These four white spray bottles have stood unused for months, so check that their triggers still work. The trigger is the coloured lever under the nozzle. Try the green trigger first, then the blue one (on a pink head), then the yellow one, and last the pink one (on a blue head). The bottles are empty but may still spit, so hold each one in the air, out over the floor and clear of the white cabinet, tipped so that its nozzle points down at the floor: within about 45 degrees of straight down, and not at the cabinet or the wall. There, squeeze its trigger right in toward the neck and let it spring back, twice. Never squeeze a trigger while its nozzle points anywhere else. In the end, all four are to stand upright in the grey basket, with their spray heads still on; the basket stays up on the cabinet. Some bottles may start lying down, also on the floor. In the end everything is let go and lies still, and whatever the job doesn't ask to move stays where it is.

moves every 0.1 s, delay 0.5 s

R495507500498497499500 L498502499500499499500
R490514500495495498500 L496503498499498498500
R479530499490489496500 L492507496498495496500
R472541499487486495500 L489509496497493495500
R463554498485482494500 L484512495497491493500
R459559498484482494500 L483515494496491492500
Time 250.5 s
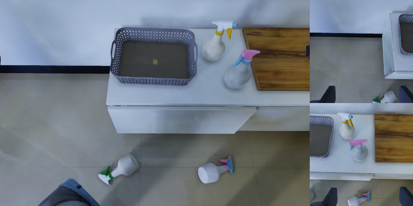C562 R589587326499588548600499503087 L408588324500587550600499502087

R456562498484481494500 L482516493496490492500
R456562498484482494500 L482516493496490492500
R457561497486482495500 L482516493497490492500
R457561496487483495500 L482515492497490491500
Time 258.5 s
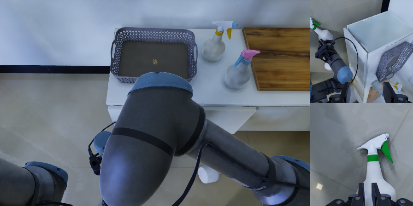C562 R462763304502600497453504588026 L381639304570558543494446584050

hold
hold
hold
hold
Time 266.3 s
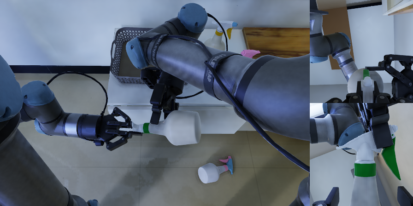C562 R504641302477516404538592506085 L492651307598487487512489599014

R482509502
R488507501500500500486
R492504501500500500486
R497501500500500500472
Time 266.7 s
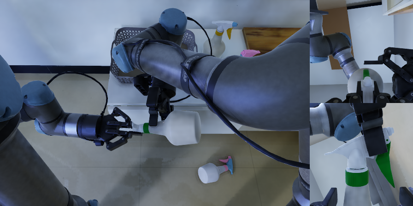C562 R503644301488510401538592505087 L492651307598487487512489599014

R498499501500500500484
R499497502499500500475
R498495503500500500488
R498496503500500500479
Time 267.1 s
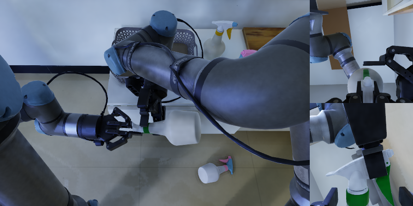C562 R497647302488510401538592505073 L492651307598487487512489599014

R499498502500500499488
R499499501500500500488
R500500500500500500492
R500500500500500500492
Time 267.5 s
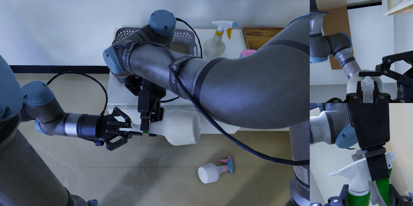C562 R496646302488510401538592505052 L492651307598487487512489599014

R500500500500500500492
R500501500500500500514
R501503500
R501505499500500500508
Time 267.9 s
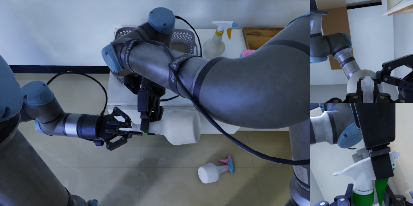C562 R496645303488510401538592505044 L492651307598487487511489599014

R502506499
R502506498500501500504
R502506498500500500507
R501505498500500500518
R501502499500500500509
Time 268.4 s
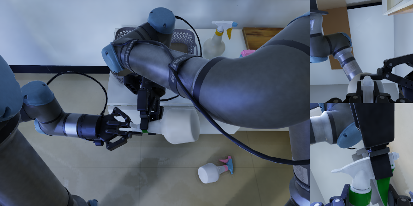C562 R496645303488510401538592505056 L492651307598487487512489599014

R501502499499500500510
R501502499
R500499500500500499486
R499497501500500499486
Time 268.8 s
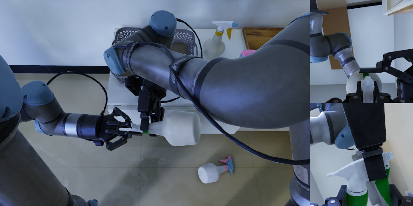C562 R497647302488510401538592505062 L492651307598486487512489599014

R498494502500500500477
R498494502500500500488
R498495502500500500479
R499497501500500500488
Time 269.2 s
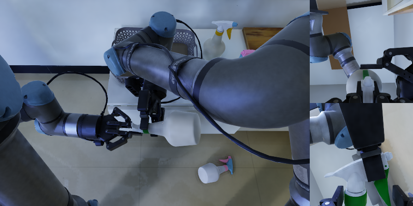C562 R497647302488510401538593505071 L492651307598486487512489599014

R499498501500500500488
R499499500500500500492
R499499501500500500492
R499499500500500501492
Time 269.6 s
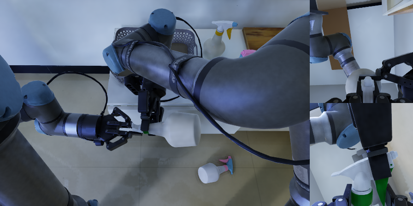C562 R496645302488510401538592505048 L492651307598487487512489599014

R500500500
R499500500
hold
hold
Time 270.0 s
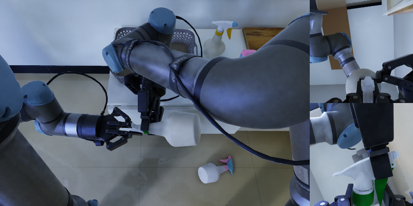C562 R496645303488510401539592505044 L493651307598487487512489599014

R500501500500500500514
R500502500
R501504499500500500508
R501505499
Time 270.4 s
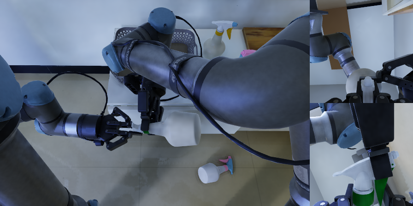C562 R496645303488510401538592505044 L492651307598486487512489599014

R502506498499500500504
R501505498500500500507
R501505498500500500518
R501503498500500499510
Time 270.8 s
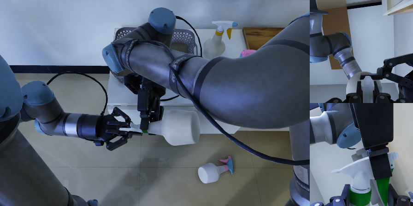C562 R496645303488510401538592505058 L492651307598486487512489599014

R502501506499500500511
R502500514
R503497532 L500500501
R505496543501500500500 L500500502501500501490
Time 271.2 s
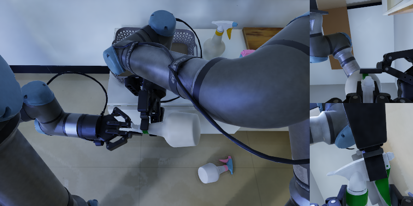C562 R497647302488510401538592505061 L492651307598487487512489599014

R514494556504500504500 L498497511508502503490
R522493560507499508500 L496495520514504504490
R536492554514498515500 L494486538528508507490
R544492545519497520500 L493481550537510510490
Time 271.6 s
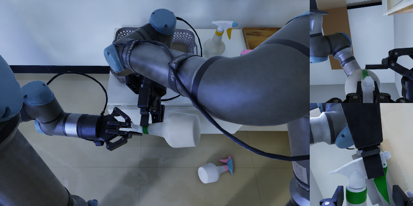C562 R497647307488510401538592505072 L492651307598487487512489599014

R550492535523497522500 L493474560546512512490
R548491533523497522500 L494474560546513511490
R549491531524497520494 L496474561546515510490
R549491531524497519494 L497476562545516510490
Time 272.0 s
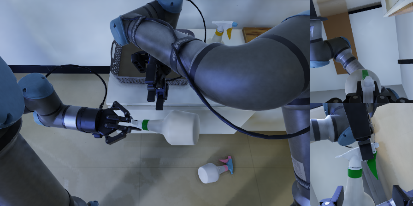C562 R504644327488517402529595513072 L491650313598493481517475595014

R550492531525496516491 L498476562544516511490
R550492530524496515500 L498476563543517512490
R550492530524495512493 L498476563541518512490
R550492529524495510500 L498476564539519513490
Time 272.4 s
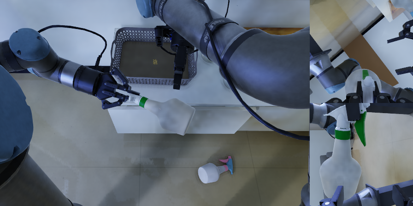C562 R520641338484539409505592539072 L489642332594518470534435568014

R550492529524495508493 L498478564537519514490
R552492529523496507500 L499479565536519515490
R552491529523497507494 L500483566534520516490
R553491529523497507500 L500485567533521518490
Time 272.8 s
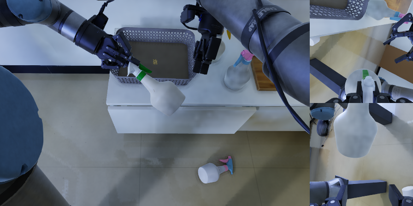C562 R538639350478561424485575565062 L489633355583548470554417516014

R553492527522498509495 L500491566532522520490
R554493526521498510500 L500494565531523522490
R548494522519499513500 L501498559527523522490
R543495519518498514500 L501498553523522521490
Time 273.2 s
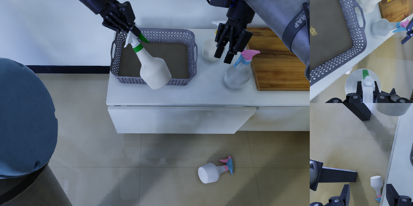C562 R556636361474579444475550583055 L488625378566573481565432464014

R530497513513498513500 L501500538516517516490
R522498509510498510500 L500500528511513511490
R510499504505499505500 L500501513505506505490
R505501501502499502500 L500500506502503502490
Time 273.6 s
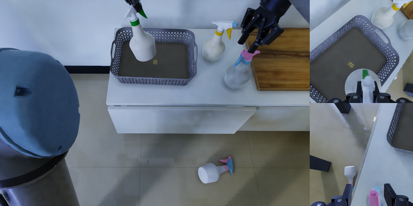C562 R577632372464588470468518593050 L489621405538592502559477423014

hold
hold
hold
hold
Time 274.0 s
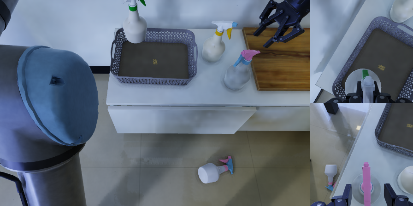C562 R586631376453586482465500594050 L489621416524596511546499411014

L501506501
L501512501
L502525500498500499490
L503533500497500498490
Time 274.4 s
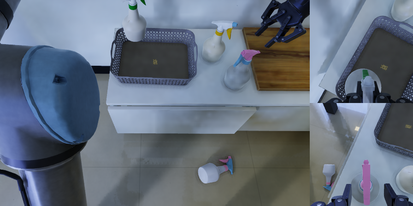C562 R586631376453586482464500593050 L489621416524596511546499411014

L503538500498500498490
L500539500
L499536499
L499532500
L499522500
L499516500
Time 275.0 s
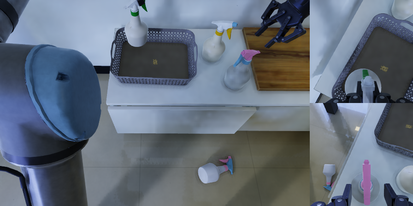C562 R586631376453586482464500593050 L490631416526596509545496411014

L499508500
L499504500
hold
hold
